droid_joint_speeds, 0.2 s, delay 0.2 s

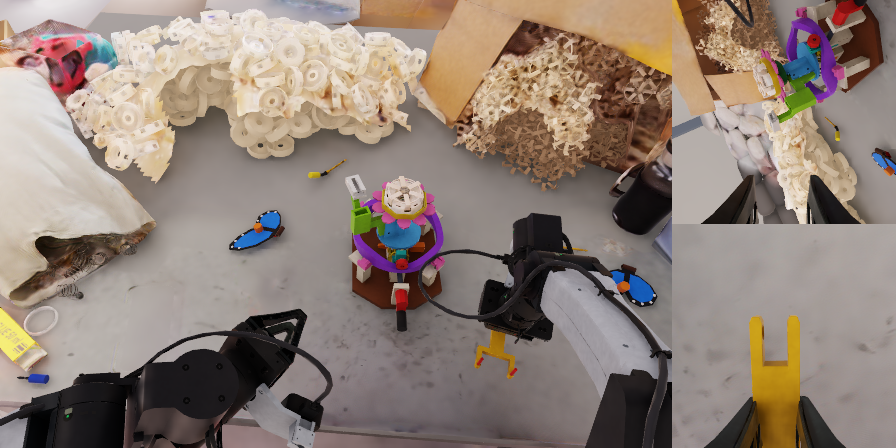R joints -1 86 55 -44 1 11, 304 -235 75, 26 -2 -96, -19 -98 -3, 20. L joints -70 28 37 -34 -38 91, 169 72 250, 83 -45 -34, -14 42 -89, 28. Camera -66 -12 752, 62 8 -78, 13 -99 0

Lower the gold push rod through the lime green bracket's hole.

[0.18, 0.06, 0.36, -0.28, -0.16, 0.00, 1.00, 0.00, 0.00, 0.00, 0.00, 0.00, 0.00, 0.72]
